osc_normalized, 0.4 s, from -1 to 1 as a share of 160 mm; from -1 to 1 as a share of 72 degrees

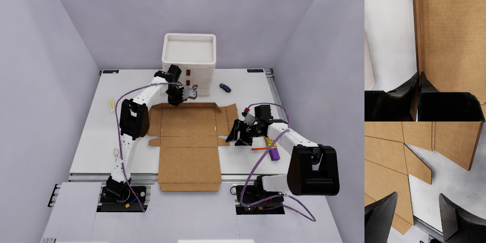R 237 -211 52, 28 52 -81, -6 -83 -56, 61. L 469 64 46, 9 -40 -91, -99 1 -10, 3. Camera -117 27 853, 51 1 -86, 0 -100 -2

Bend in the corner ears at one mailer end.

[0.001, 0.047, -0.080, -0.001, -0.002, -0.003, -0.45, 0.000, 0.000, 0.000, 0.000, 0.000, 0.000, 1.00]
